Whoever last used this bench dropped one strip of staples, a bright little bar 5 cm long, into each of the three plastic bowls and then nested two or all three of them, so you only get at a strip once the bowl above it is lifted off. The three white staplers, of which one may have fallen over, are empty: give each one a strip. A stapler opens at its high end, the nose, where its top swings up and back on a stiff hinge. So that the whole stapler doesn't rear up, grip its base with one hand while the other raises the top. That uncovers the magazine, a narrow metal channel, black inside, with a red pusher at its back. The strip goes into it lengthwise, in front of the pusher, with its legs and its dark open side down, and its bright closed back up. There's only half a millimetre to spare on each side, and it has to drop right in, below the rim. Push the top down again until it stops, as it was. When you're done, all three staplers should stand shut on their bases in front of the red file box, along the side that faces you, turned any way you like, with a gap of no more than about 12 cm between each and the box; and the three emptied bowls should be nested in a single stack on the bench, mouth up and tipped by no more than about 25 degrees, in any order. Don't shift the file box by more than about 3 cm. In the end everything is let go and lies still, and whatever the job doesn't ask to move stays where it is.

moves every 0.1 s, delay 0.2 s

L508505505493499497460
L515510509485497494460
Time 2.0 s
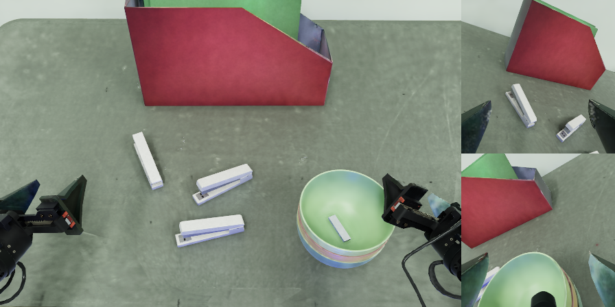C551 R560632342479533592585553500088 L437624339534521592587456478082

L517511512482494493468
L516510513482492492487
L516510513482492492500
L517510513482492492500
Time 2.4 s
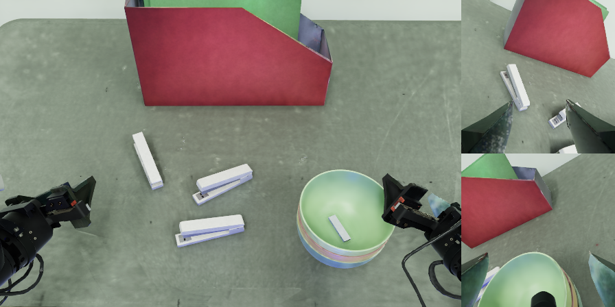C551 R560632342479533592585553500088 L444629342533538587585448491044

L518510513482491492500
L518512512482491493500
L518513512482490493500
L518513511482490494500
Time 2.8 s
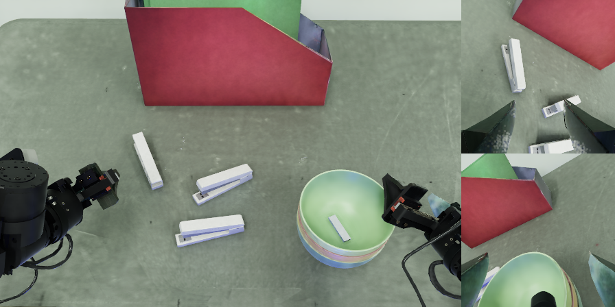C551 R560632342479533592585553500088 L451633346529555578580441512043

L518513511481489495500
L518513511481489495500
L518514511482488496500
L519515509482488496500
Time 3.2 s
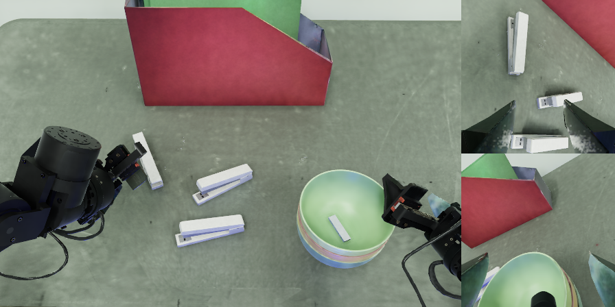C551 R560632342479533592585553500088 L460639351523573564572443539043

L520514509481488497500
L519515509481488497500
L519515508481487498500
L518516508481487499500
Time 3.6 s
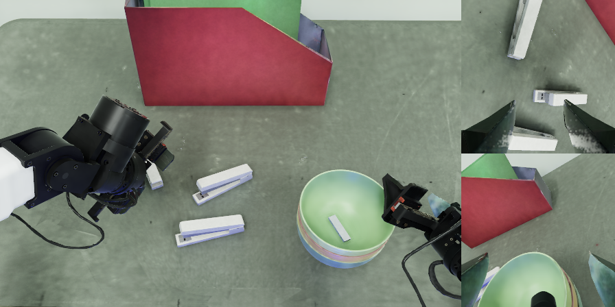C551 R560632342479533592585553500088 L468643356518585549563452561043

L518516507482487500500
L518516507482486501500
L518516507481486502500
L517517506481486503500
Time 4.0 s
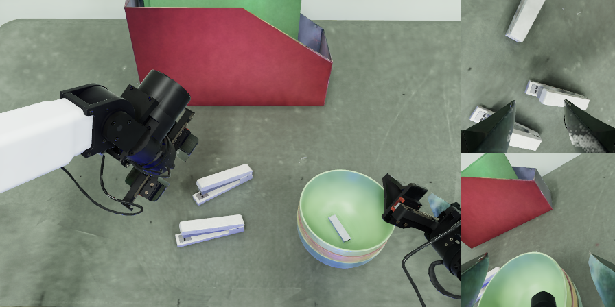C551 R560632342479533592585553500088 L475647359513593534552464577043

L514516504482487504500
L511514502485488504500
L509512501487490504500
L504509498492494503500
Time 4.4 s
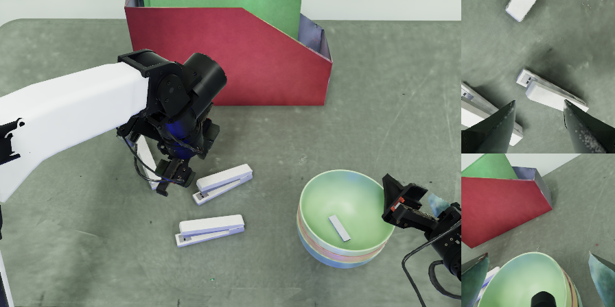C551 R560632342479533592585553500088 L483651363507599516538483591043

L503509498493496503500
L503508499493496503500
L504509500492496503500
L502509498492496504500
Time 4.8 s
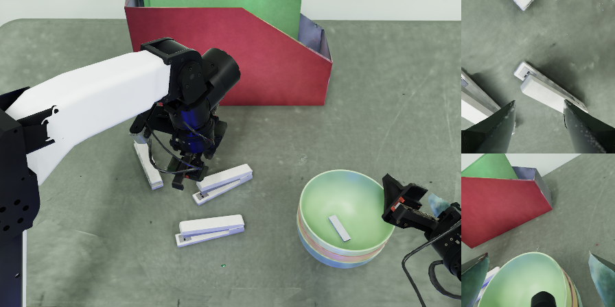C551 R560632342479533592585553500088 L486653364505599509533490594043

L502509499493495504500
L502509499493495504500
L501508498494496504500
L499507496495475502500
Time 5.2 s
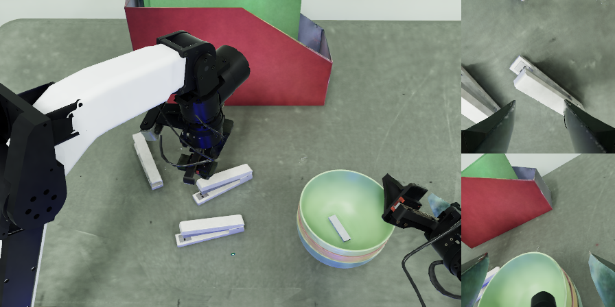C551 R560632342479533592585553500088 L488654366503600504528496596043

L497505495496453501500
L497505496496438501500
L497504496497434501500
L498504496497457501500
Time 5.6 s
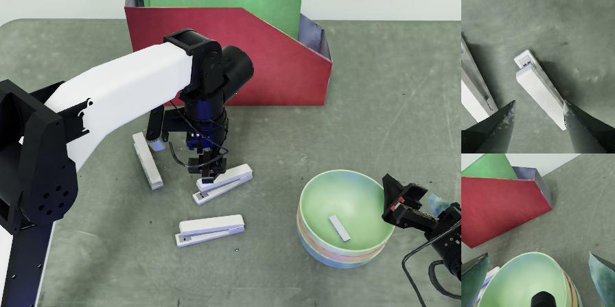C551 R560632342479533592585553500088 L488655365502600502483498598043

L498504496497481502500
L498504497498495502500
L497504496498499502500
L497505496497500502500
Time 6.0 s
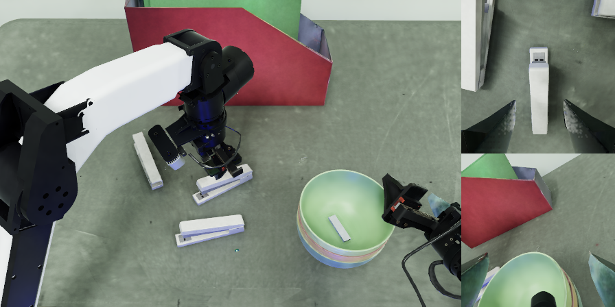C551 R560632342479533592585553500088 L489654366502600502448499585043

L497505496498500502500
L498504497
L498503498
L499502499
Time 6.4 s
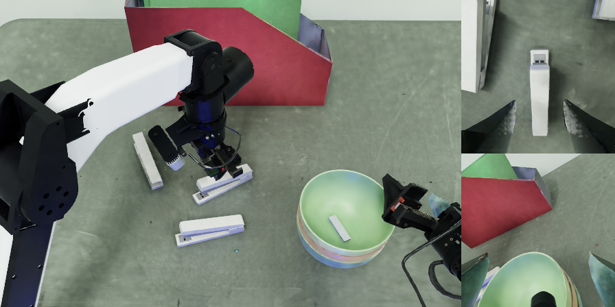C551 R560632342479533592585553500088 L488655365501600501448500585043

hold
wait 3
L500511500
L499523501
L500527502
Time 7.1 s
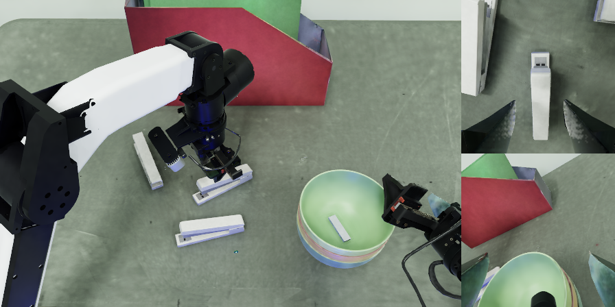C551 R560632342479533592585553500088 L488658364500600500448500585043

L502525504
L502514504501500499460
L501505503501500500460
L500500502501500500472
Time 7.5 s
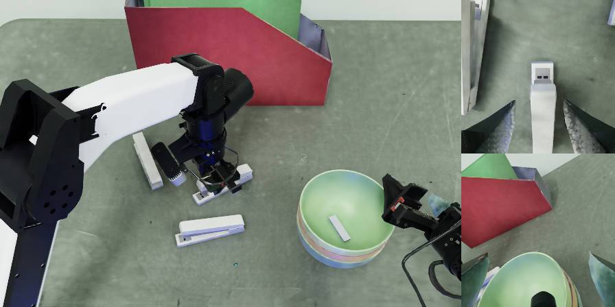C551 R560632342479533592585553500088 L488666364499600499448500585025

L500500502500500499481
L500500502500500499481
L500500502500500499481
L501489504504502497490
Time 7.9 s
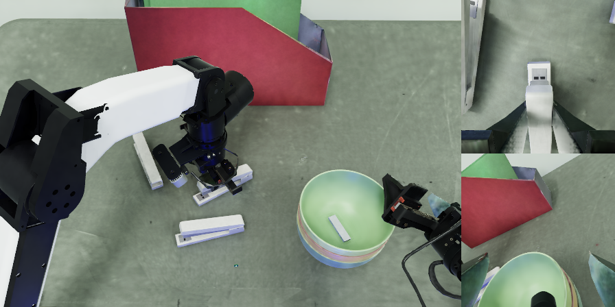C551 R560632342479533592585553500088 L488666364500600499448500585020

L502478505507504495490
L505478511511507493490
L507485517514509491490
L508493521516510490490
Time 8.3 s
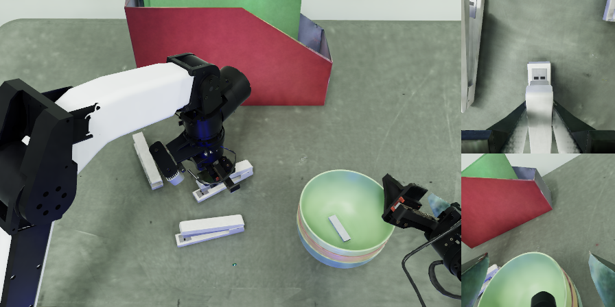C551 R560632342479533592585553500088 L488661366506600507452496588020

L509494523517510490490
L513492524517510491490
L515492524517510492490
L521492519512512495490
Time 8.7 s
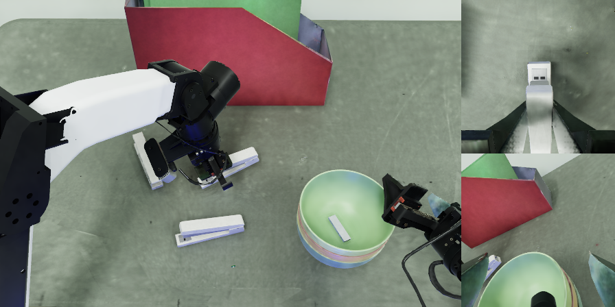C551 R560632342479533592585553500088 L491661373517596523462485591020

L525492514508513499490
L526493504500513504490
L522496494493512508490
L516498488489510511490
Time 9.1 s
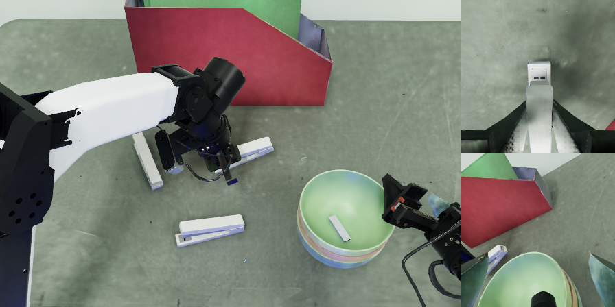C551 R560632342479533592585553500088 L498660377521594526474480594020

L513500486488510512490
L507501489495530512490
L501500493502550510490
L499498498507562508490
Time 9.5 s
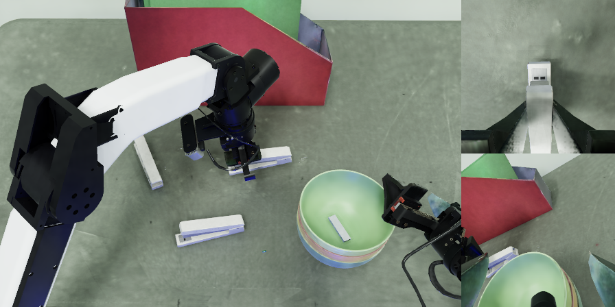C551 R560632342479533592585553500088 L503660373510599512503488599020

L501497501508565507490
R501503511498499503460 L502497502508566507490
R502506522495497506460 L502496502508566507490
R500507528494495508463 L502497502508566507490
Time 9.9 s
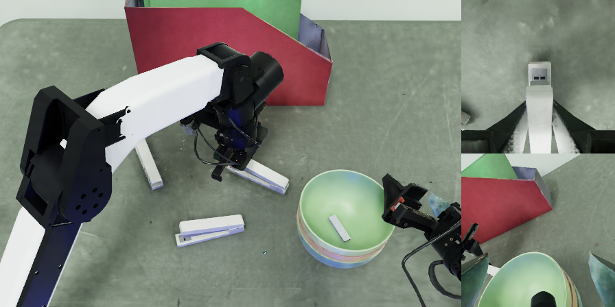C551 R560633344479535591584554498065 L502660373510599511573485567020

R497504528496494509483 L502498502508566507490
R496500529497495508494 L502497502508567507490
R496500530497496508500 L502497502509567507490
R495502530496496507500 L502497502509567507490
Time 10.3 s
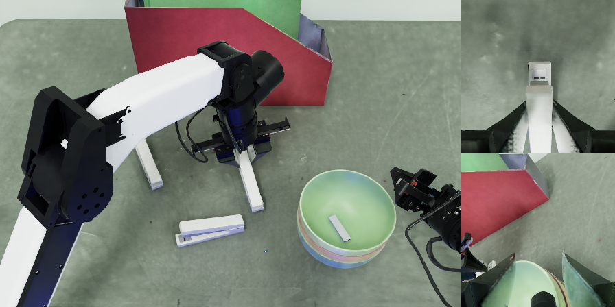C551 R560638354471542586578562496039 L502660373510599511599491492020

R493504529496496507500 L503497502509567507490
R492504529496496507500 L509497499502547507490
R492505528495497507500 L513500495495526508490
R490506528495497507500 L511509492492513508490
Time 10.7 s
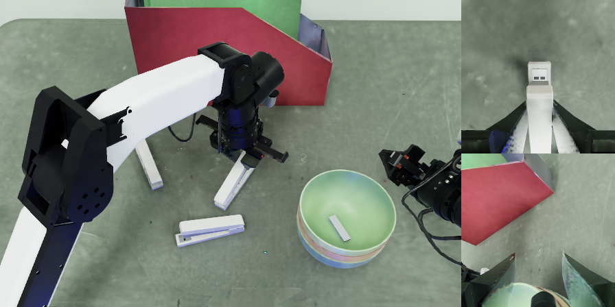C551 R558641363464545582573568494039 L502660374509599510575500433020

R488508527494497507500 L504516491491508508490
R485509525490497506500 L501514496495504504490
R483509523486497505500 L500511498498502501490
R481512519483497505500 L502504500
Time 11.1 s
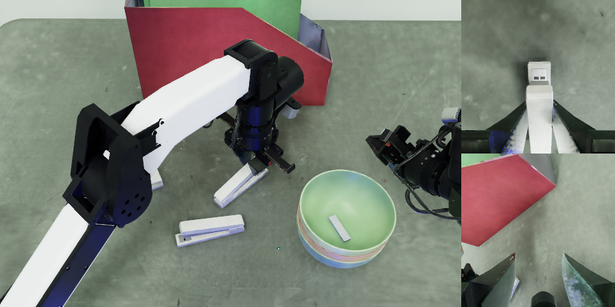C551 R555645373458550576568573489039 L505665372499600500566501425020

R480516516481498505500 L504501501
R477517512480498504500 L504501501500501498514
R476517510480498504500 L504501501500501498508
R478516507479499503500 L504501501500501498506
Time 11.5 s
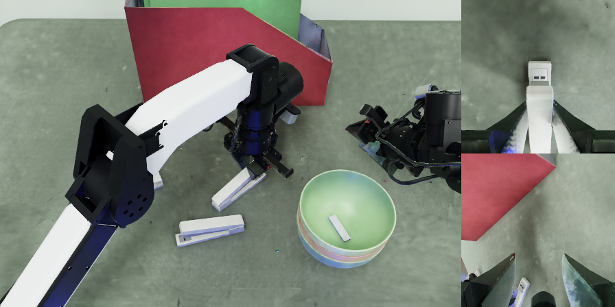C551 R547649380452562562564573476039 L505666372499600500566501425021

R480515504478500501500 L504501501
R480514501477500500500 L503501501504500494500
R480515500476500499500 L502500501509500489500
R481516499476500498500 L505495505513500485500
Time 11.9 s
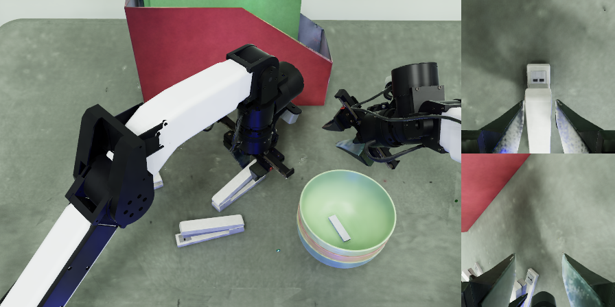C551 R538653382449575541562565457039 L504668371501600501565500424028

R481516498476500498500 L509491510515500483500
R481516496476501497500 L509493509515500483500
R481515495476501497500 L507494507514500484500
R480514493476501496500 L507492508510500489500
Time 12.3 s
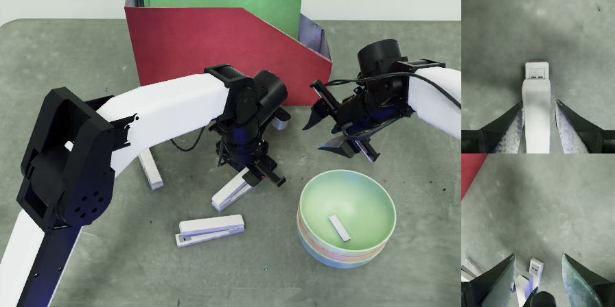C551 R530657383449584518563551442039 L504668371519597516566500424028

R481514492476501495500 L507492507506500494500
R481514489475501494500 L504495504502500497500
R481513486475501494500 L502496502
R483513485476501494500 L502495502
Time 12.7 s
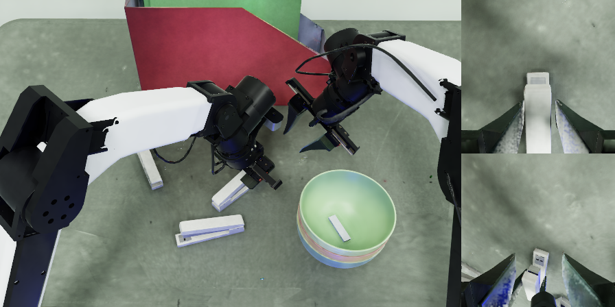C551 R523659382452588498565534432039 L506667372525594521566500424028

R486512485479501494500 L502495502
R489510486482502495500 L502496502
R492509488486502496500 L502497502
R495510490490501497500 L501498501
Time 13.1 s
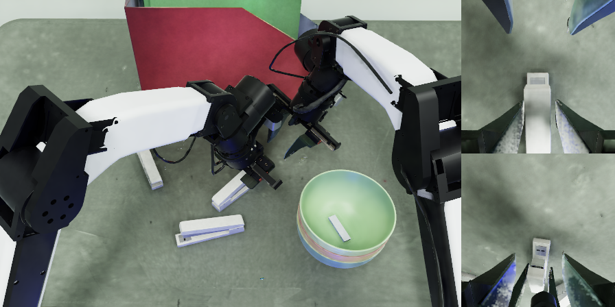C551 R516662379457588479566514426039 L506666373526594522565499424028

R496511491491501497500
R496511492492500497500
R496510492492500497500
R496510491492501497500
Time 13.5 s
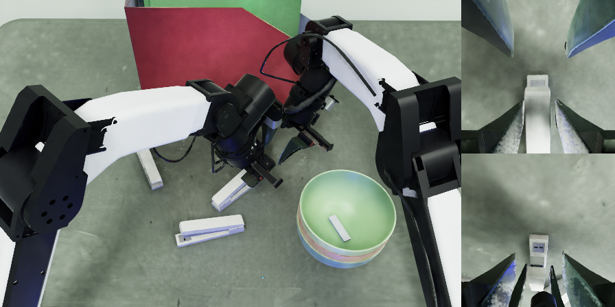C551 R514664378459587472565507425039 L506666373526594522565499424028

R498509492494501498500
R499507494495501499500
R500506495496500499500
R501505496497500499500
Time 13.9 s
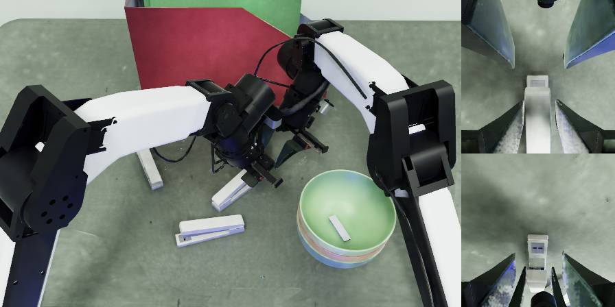C551 R513665377460586469565503424039 L506666373526594522565499424028

R501505495497500498500
R501505496497500498500
R501505496497500499500
R501503498
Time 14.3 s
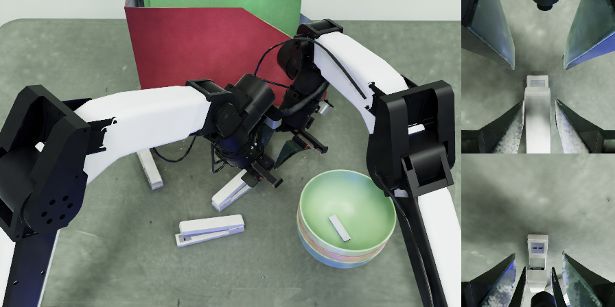C551 R513666376460586468565502424039 L506666373526594522565499424028

hold
hold
hold
hold
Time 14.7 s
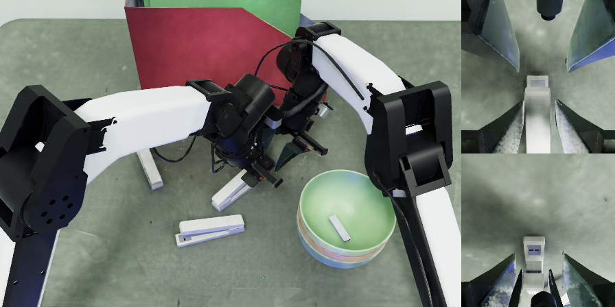C551 R513666376461586467565501424039 L506666373526594522565499424028

R493507498 L497500499
R486514495 L495500498500499500500
R485518494 L496501498
R488516495 L498502499
R494508499 L499502499
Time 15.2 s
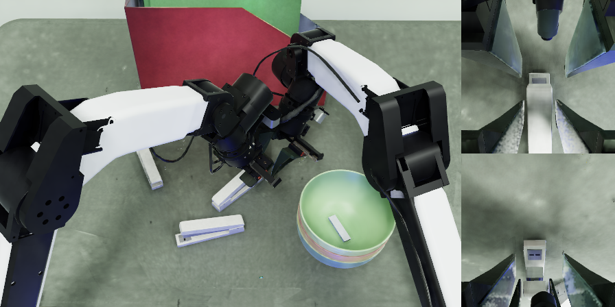C551 R510671374461586466566500425039 L505665373527594522566499425028

R497502501 L499502499
R499500502501500499461 L499501499500500501487
R500500501501499499461 L499501500500500500487
R500500501501499499476 L499501499500500500493
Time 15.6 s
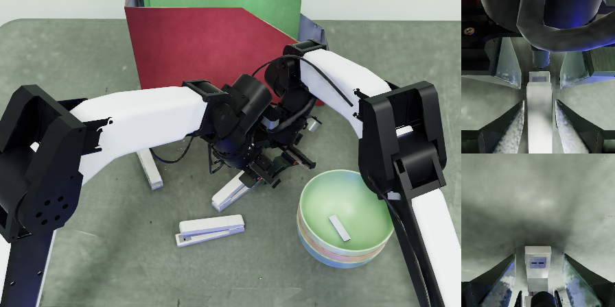C551 R508673373460585466565500424024 L505666372527594522566499425022

R500500500501500500478
R500500500501500500478
R500500501501499500478
L497492498505500495506
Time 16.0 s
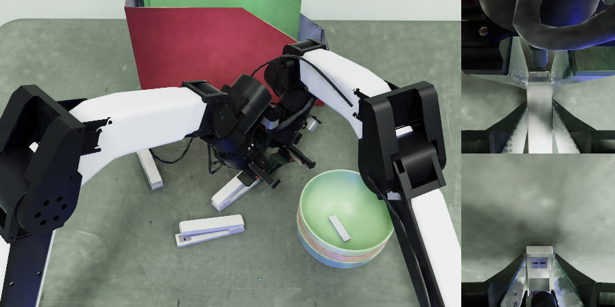C551 R508673373460585466565500424022 L505666372527594523566499425020

L495484496510500490500
L493479494512500486500
R504501503 L495476494514501484500
R505502504 L493477493514501484500
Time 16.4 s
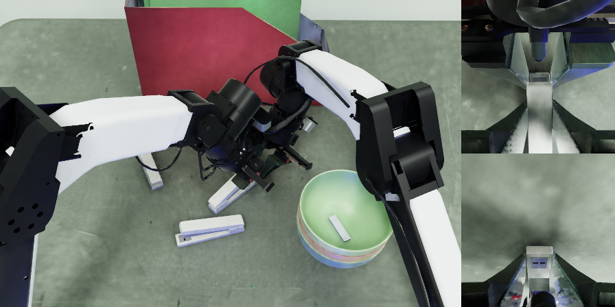C551 R506672372460585465567500425022 L502661370538586533567499425020

R505502504 L491480491513501485500
R504502503 L489484489513501485500
R502501502 L487487488513501486500
L486490487513501486500
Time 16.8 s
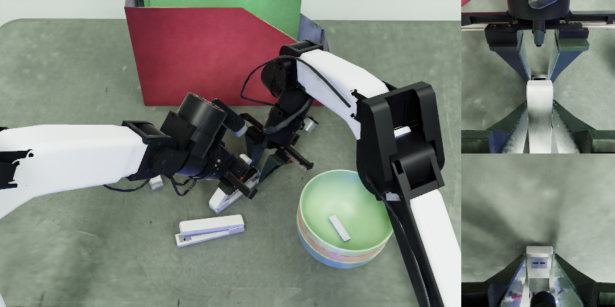C551 R507673373461585465567500425022 L498654366554570547566499425020

L485493486513501486500
L486496487512501487500
L488498488510501489500
L490500489508501491500
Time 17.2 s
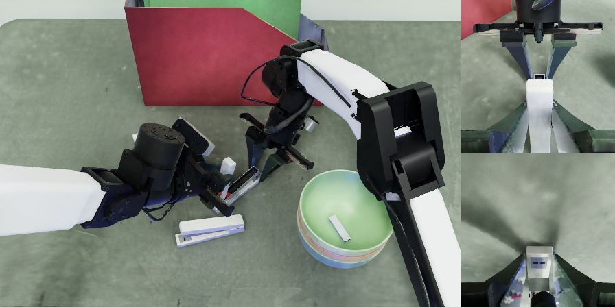C551 R507673373461585466566500425022 L493651362565550557566499425020

L492502490506501493500
L496502494503501496500
L498502497
L499502498
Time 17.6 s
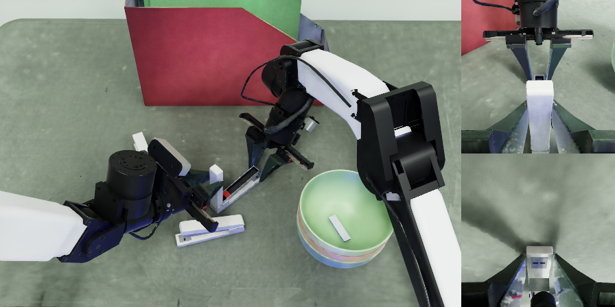C551 R507673373461585466566500425022 L490651359569540560566499425020

L500502498
R500500500500500499516 L500502498499501501514
R500500500500500499516 L500502498499500501506
R498499498499500501514
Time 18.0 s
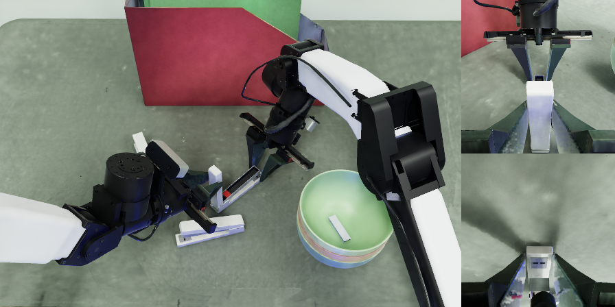C551 R509673374462587467566501425029 L490652359569542559566499425027

R495499494497500502500 L501498500
R495499494497500502500 L500498501
R495499494497500502500 L500498501
R496499495 L500498501
